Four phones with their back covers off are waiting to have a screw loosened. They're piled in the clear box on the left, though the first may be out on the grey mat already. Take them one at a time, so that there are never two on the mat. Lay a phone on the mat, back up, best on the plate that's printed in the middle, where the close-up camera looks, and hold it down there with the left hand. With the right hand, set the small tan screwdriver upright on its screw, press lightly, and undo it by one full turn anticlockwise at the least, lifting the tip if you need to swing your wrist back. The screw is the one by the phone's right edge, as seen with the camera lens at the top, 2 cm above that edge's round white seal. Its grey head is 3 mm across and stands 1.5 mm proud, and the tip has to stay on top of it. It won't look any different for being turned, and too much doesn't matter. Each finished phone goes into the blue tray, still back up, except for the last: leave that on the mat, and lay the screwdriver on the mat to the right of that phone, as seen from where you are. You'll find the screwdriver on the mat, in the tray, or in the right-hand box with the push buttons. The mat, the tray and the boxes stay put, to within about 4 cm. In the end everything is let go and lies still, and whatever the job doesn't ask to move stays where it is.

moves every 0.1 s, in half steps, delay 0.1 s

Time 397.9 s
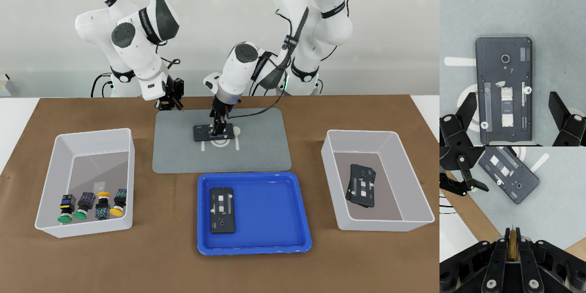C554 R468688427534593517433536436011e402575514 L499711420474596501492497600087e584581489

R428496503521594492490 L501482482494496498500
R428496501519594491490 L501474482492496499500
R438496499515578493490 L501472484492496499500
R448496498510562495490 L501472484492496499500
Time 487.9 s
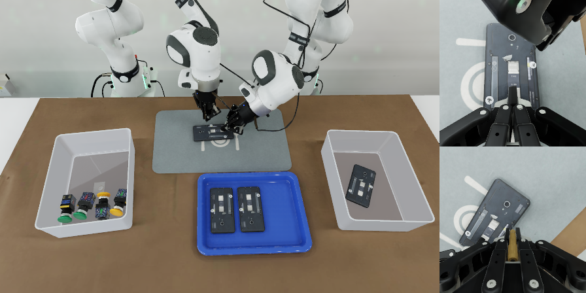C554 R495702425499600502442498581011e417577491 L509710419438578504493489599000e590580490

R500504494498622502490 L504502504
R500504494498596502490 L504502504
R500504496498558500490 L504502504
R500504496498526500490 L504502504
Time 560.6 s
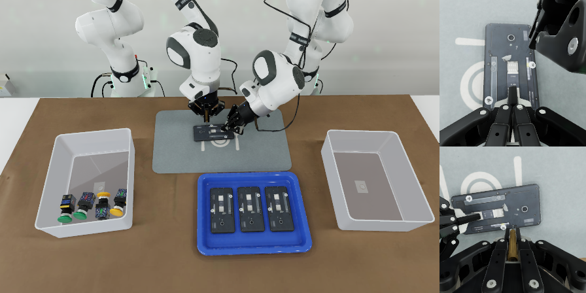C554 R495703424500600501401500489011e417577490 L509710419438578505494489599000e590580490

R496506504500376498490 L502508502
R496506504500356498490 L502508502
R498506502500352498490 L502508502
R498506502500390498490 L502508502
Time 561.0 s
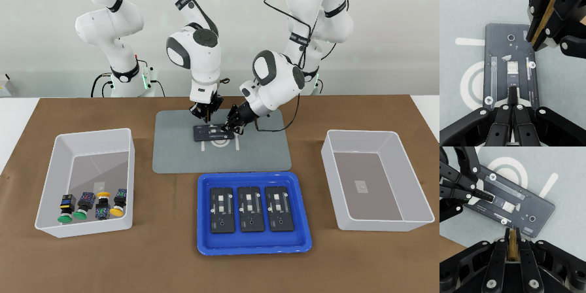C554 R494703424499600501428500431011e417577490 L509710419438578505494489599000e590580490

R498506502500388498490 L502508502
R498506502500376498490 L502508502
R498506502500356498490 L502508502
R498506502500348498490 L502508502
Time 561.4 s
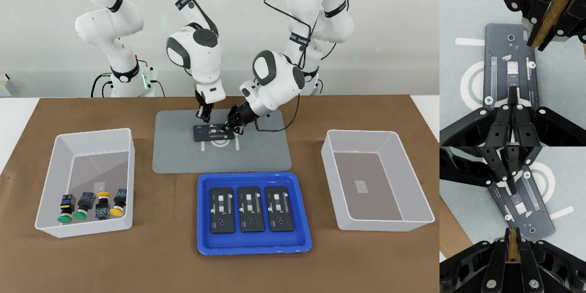C554 R494703424499600501480501402011e417577490 L509710419438578505494489599000e590580490

R498506502500348498490 L502508502
R500506502500388498490 L502508502
R500506502500432498490 L502508502
R500506502500468498490 L502508502
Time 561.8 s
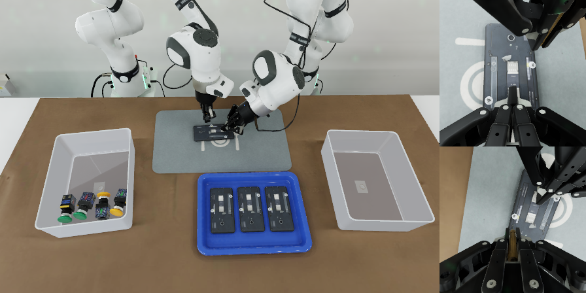C554 R494703424499600501540502408011e417577490 L509710419438578505494489599000e590580490

R500506502500484498490 L502508502
R498506502500490500490 L502508502
R498506502500492500490 L502508502
R498506502500492500490 L502508502
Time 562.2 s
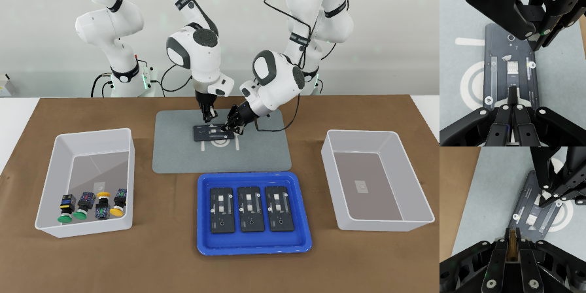C554 R494703424499600501544502410011e417577490 L509710419438578505494489599000e590580490

R498506502500494498490 L502508502
R498506502500494498490 L502508502
R498506502 L502508502
R498506502 L502508502
R498506502 L502508502
R498506502 L502508502
R498506502 L502508502
R498502500 L502506502
R500500500 L502502502
R500496500
R500494500
R500492500
R500490500
R500490500
R500490500
R500490500
R500490500
R500490500
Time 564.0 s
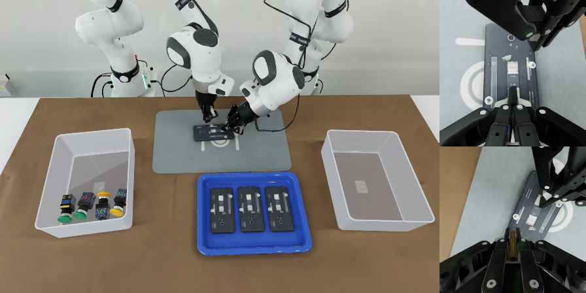C554 R494703424499600501546502411011e417577490 L509710419438578505494489599000e590580490

R500490500
R500490500
R500490502
R502490504
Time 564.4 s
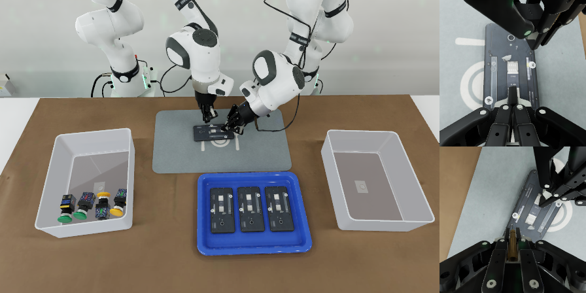C554 R494703423499600501547501412011e417577491 L509710419438578505494489599000e590580490

R502492504
R502494506
R500498506
R500502506
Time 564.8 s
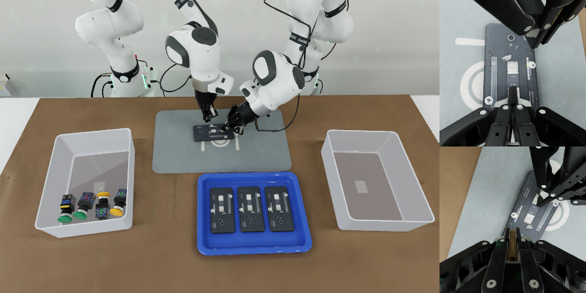C554 R495702423500600501547500412011e417577491 L509710419438578505494489599000e590580490

R498502506
R498502504
R498502504
hold
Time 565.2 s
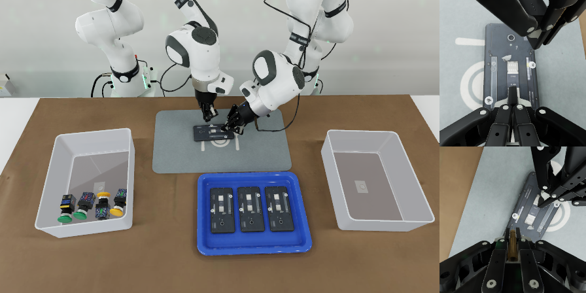C554 R494702424500600501547501412011e417577491 L509710419438578505494489599000e590580490

hold
hold
R500500500500546502490
R500502500500592502490
R500500500500630502490
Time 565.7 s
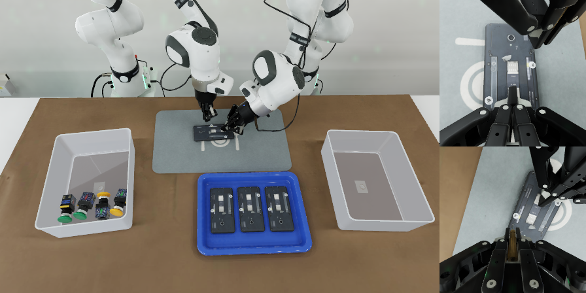C554 R494702424500600502532502405011e417577491 L509710419438578505494489599000e590580490

R500500500500644502490
R500500498500608502490
R502500498500612502490
R502500498500624502490
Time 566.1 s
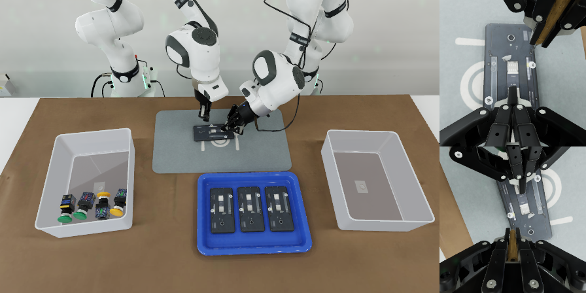C554 R494702425500600502471502404011e417577491 L509710419438578505494489599000e590580490

R502500498498644502490
R502500498498648502490
R502500498498612502490
R504500498498614502490
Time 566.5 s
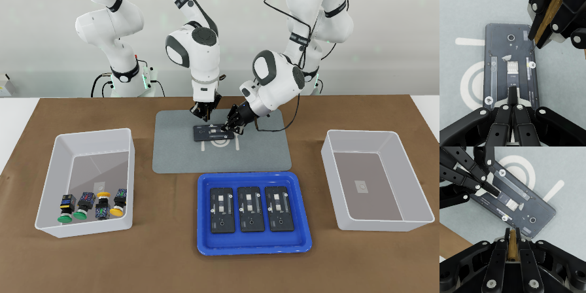C554 R494702425500600502417501444011e417577491 L509710419438578505494489599000e590580490

R504500498498624502490
R504500498498642502490
R504500498498646502490
R504500498498610502490
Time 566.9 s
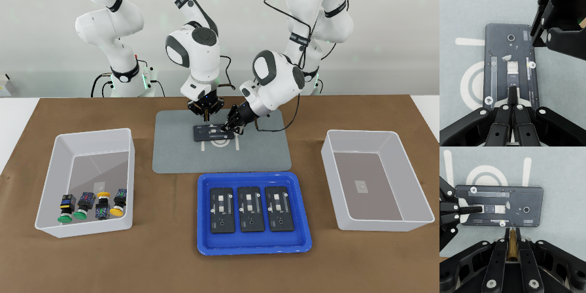C554 R494702425500600501400500507011e417577491 L509710419438578505494489599000e590580490

R504500498498612502490
R504500496498624502490
R504500496498642502490
R504500496498646502490
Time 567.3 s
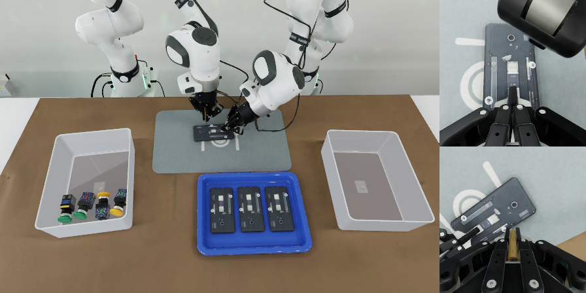C554 R494702425500600501417499556011e417577491 L509710419438578505494489599000e590580490

R504500496498608502490
R504500496498612502490
R504500494498622502490
R504500496498596500490
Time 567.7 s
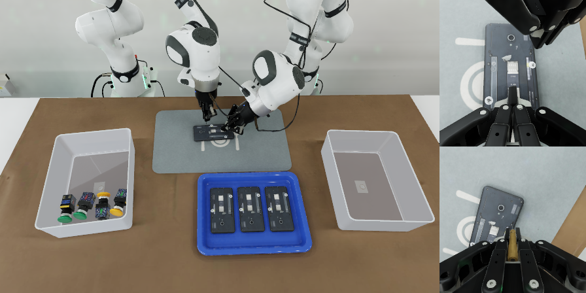C554 R494702425499600501465499594011e417577491 L509710419438578505494489599000e590580490

R504500496498560500490
R502500496498528500490
R502500496498514500490
R502500496498510500490
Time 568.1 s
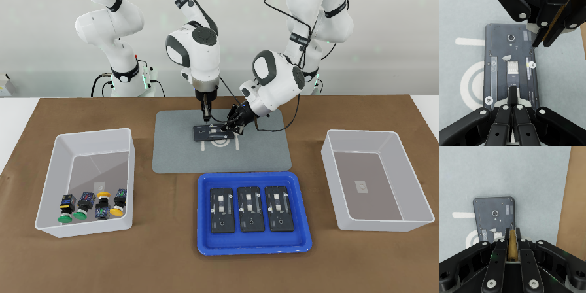C554 R494702425499600501495499600011e417577491 L509710419438578505494489599000e590580490

R502500496498508500490
R502500496
R502500494
R502500494
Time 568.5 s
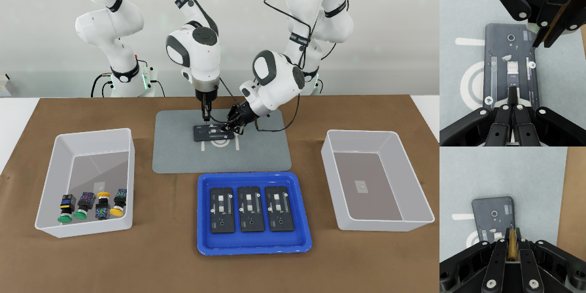C554 R495702425499600501499499600011e417577491 L509710419438578505494489599000e590580490

R502500494
R502500494
R502500494
R502500496
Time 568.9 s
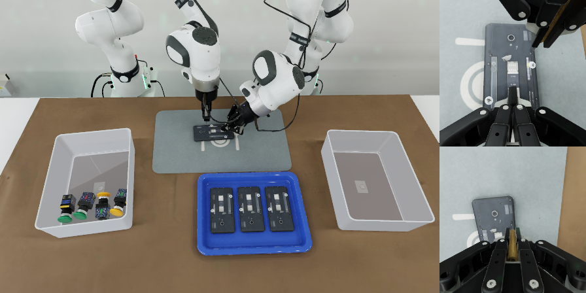C554 R495702425499600501499499600011e417577491 L509710419438578505494489599000e590580490

R500500496
R500502496
R500504496
R500504496
R500504498
R498504498
R498504498
R498504498
R500504498
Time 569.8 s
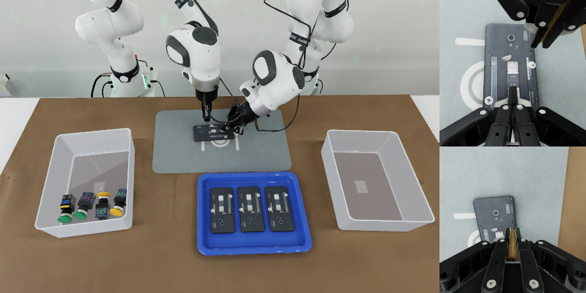C554 R495702424500600500499500600011e417577491 L509710419438578505494489599000e590580490

R500504498
R500504500
R500504500
R500504500
R500504500
R500504500
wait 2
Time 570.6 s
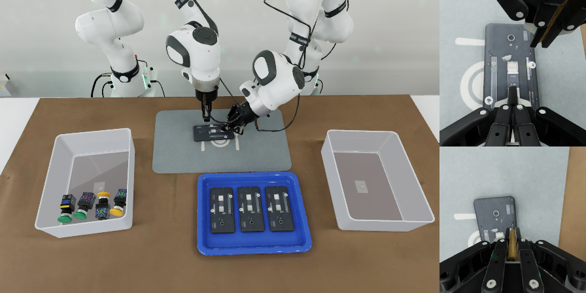C554 R495702424499600500499500600011e417577491 L509710419438578505494489599000e590580490

hold
R502502498
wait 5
R500502500
hold
hold
hold
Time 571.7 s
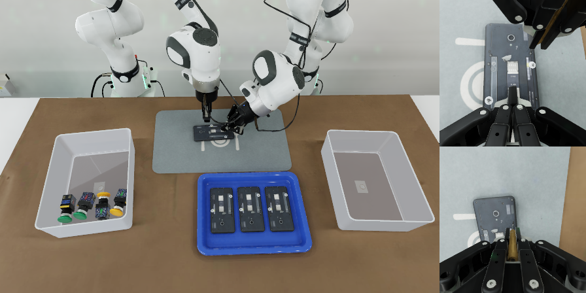C554 R495703424499600500499500600011e417577491 L509710419438578505494489599000e590580490

hold
hold
hold
R500502500
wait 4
L502506502
R500502500 L502508502
R498504502 L502508502
R498504502 L502508502
R496504504 L502508502
R496504504 L502508502
R496506504 L502508502
R496506506 L502508502
R496506506 L502508502
R496506506 L502508502
R496506506 L502508502
R496506506 L502508502
R496506506 L502508502
R496506506 L502508502
R496506506 L502508502
R496506506 L502508502
R496506506 L502508502
R496506506 L502508502
R496506506 L502508502
R496506506 L502508502
R496506506 L502508502
R493506508502454500490 L502508502
R493506510502408500490 L502508502
R493506510502368500490 L502508502
R493506510502356500490 L502508502
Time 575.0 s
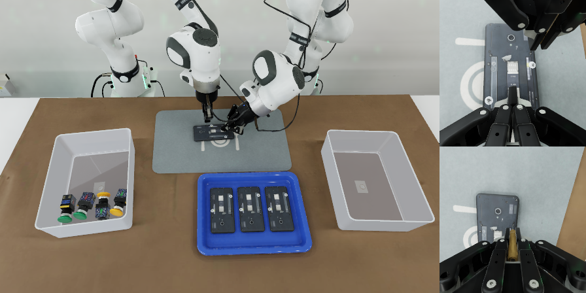C554 R495703424500600500475500597011e417577491 L509710419438578505494489599000e590580490

R491506507502390500490 L502508502
R491506507502386500490 L502508502
R491506507502376500490 L502508502
R491506507502356500490 L502508502
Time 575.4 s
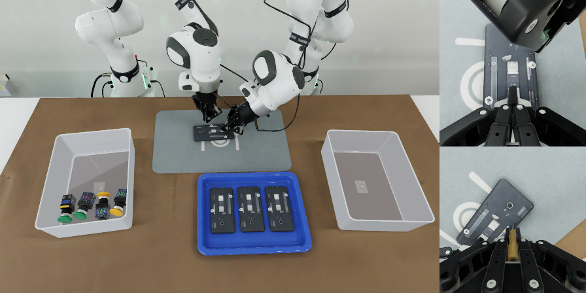C554 R495703424500600500418500558011e417577491 L509710419438578505494489599000e590580490

R492506505502352500490 L502508502
R492506505502390500490 L502508502
R492506505502388500490 L502508502
R492506505502376500490 L502508502
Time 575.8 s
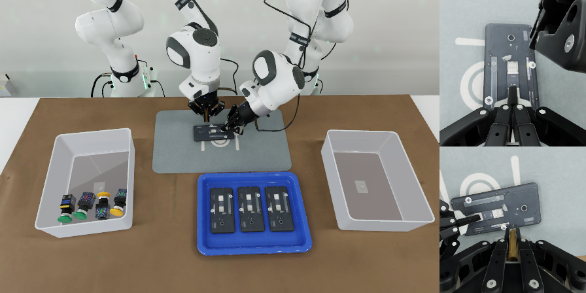C554 R495703425500600500400500498011e417577491 L509710419438578505494489599000e590580490

R492506503502356498490 L502508502
R492506503502352498490 L502508502
R492506503502388500490 L502508502
R492506503502386500490 L502508502
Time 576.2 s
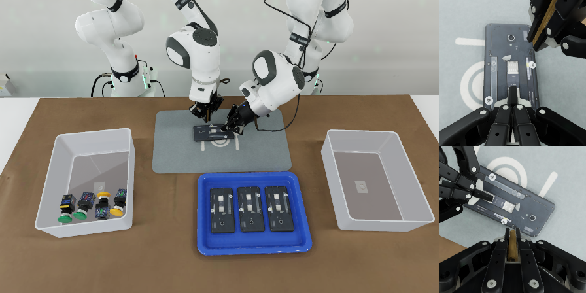C554 R494703425500600501424500435011e417577491 L509710419438578505494489599000e590580490

R494506504502376498490 L502508502
R494506502502356498490 L502508502
R494506502502348498490 L502508502
R496506502502348498490 L502508502
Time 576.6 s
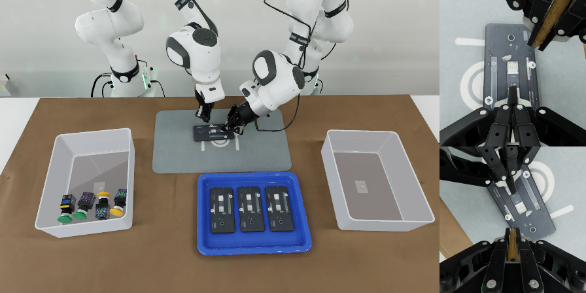C554 R494703424500600501470501405011e417577491 L509710419438578505494489599000e590580490

R496506502502388500490 L502508502
R496506504502386500490 L502508502
R496506504502420500490 L502508502
R496506504502448500490 L502508502
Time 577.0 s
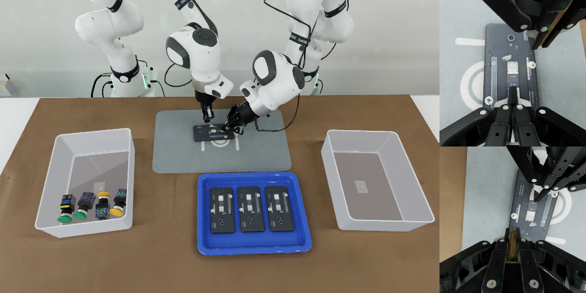C554 R494703424499600501531501405011e417577491 L509710419438578505494489599000e590580490

R496506504502474500490 L502508502
R496506504502486500490 L502508502
R496506504502490500490 L502508502
R496506504502494500490 L502508502
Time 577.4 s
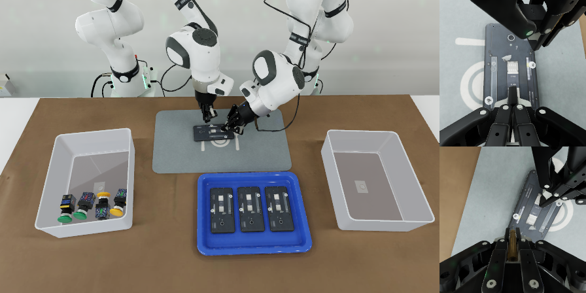C554 R494703424499600501544501410011e417577491 L509710419438578505494489599000e590580490

R496506504502494500490 L502508502
R496506504 L502508502
R496506504 L502508502
R496506504 L502508502
R496506504 L502508502
R496506504 L502508502
R496506504 L502508502
R498502502 L502506502
R500500498 L502502502
R500496498
R500494498
R500492498
R500488498
R500488498
R500490498
R500490498
R500490498
R500490498
R500490498
R500490498
R500490498
R500490498
R500490498
R500490498
R500490498
R500490498
R500488498
R500488498
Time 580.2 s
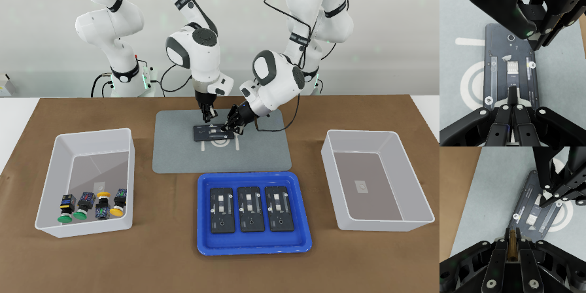C554 R494703424499600501546501411011e417577491 L509710419438578505494489599000e590580490

R500488500
R504488502
R504490504
R504492506
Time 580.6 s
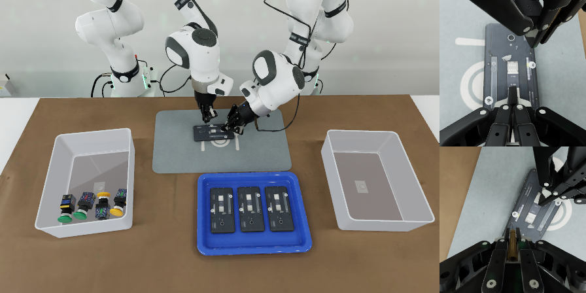C554 R494702423499600501547501412011e417577491 L509710419438578505494489599000e590580490

R502494504
R500496504
R500498504
hold
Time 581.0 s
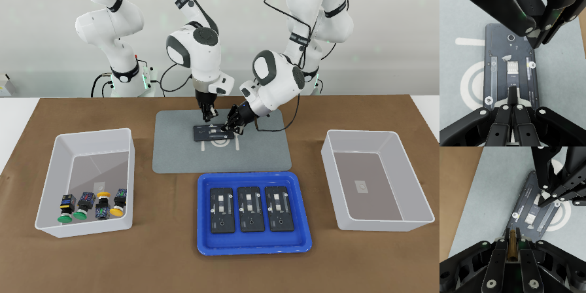C554 R494702423499600501547502412011e417577491 L509710419438578505494489599000e590580490

hold
hold
hold
hold
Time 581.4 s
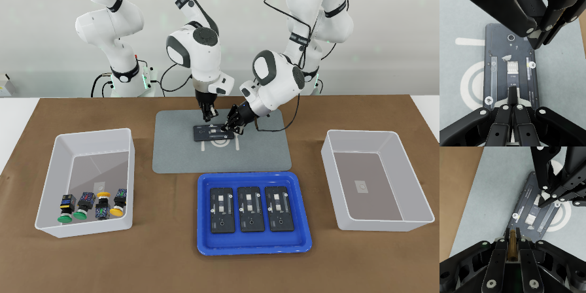C554 R495702424499600502547502412011e417577491 L509710419438578505494489599000e590580490

hold
R498478502 L502480502
R498458502 L502456502
R480440499508492499490 L518426499501498492540
R462430495516486495490 L532396498501494486540
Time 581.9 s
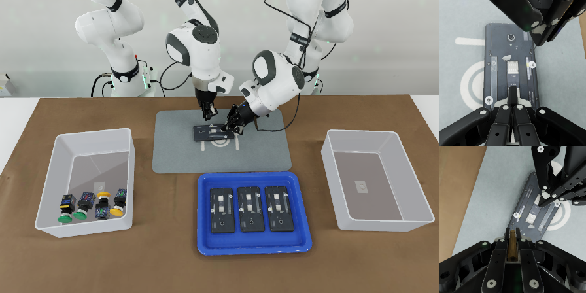C554 R494699424499600503547503412011e416577492 L509710419439579505494489599001e591579491

R434448491529476492490 L573360495502490474540
R415470484537470491490 L606336498503486464540
R403492481543466489490 L638328500501482456540
R403506479547464489490 L656330506502478452540
